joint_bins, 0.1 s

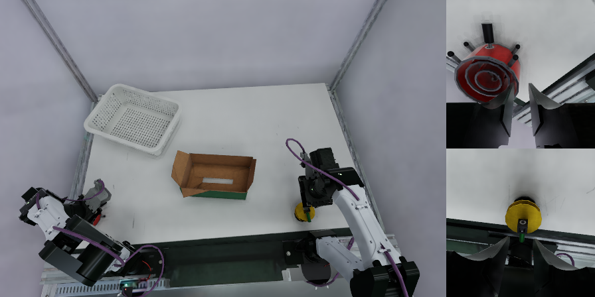R joints 4 58 48 -70 0 0, 142 -299 108, 17 1 -99, 6 -100 0, 39. L joints 54 77 49 -63 19 103, 142 464 65, 23 -21 -95, -75 -67 -4, 25. Camera -85 13 959, 48 -3 -88, -6 -100 0

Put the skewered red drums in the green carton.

128 128 128 128 128 128 107 127 129 128 128 127 127 72
